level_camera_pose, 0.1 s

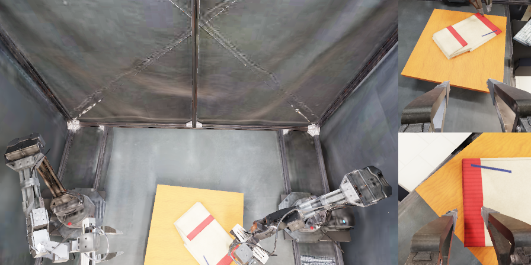R 150 1106 44, -49 75 -44, -67 0 74, 30. L -229 944 80, 80 58 13, 15 1 -99, 50. Camera 1243, 2 90 44, 100 -2 0
R537777261451575456433500574030 L443736270580558513515501401050

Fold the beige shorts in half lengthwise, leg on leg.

R539781261452576456433500574031
